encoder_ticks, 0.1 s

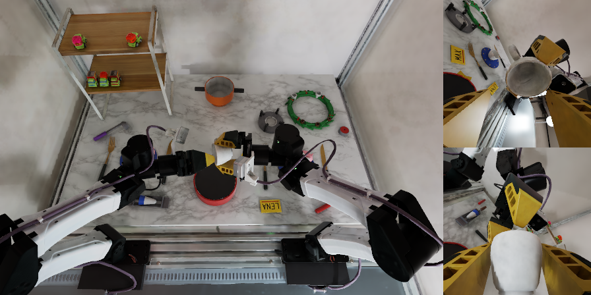R joints 34 73 33 33 -53 -65, 220 -9 251, 8 99 -7, 51 2 86, 61. L joints -34 64 28 23 42 -54, 207 21 238, 21 -97 -14, -42 -22 88, 76. Camera -109 -6 850, 50 -1 -86, -1 -100 1
2429,2877,2419,2429,1444,1306,61,1666,2771,2371,2315,2523,1433,76

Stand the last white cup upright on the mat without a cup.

2429,2876,2418,2425,1451,1305,55,1636,2811,2414,2349,2478,1420,77
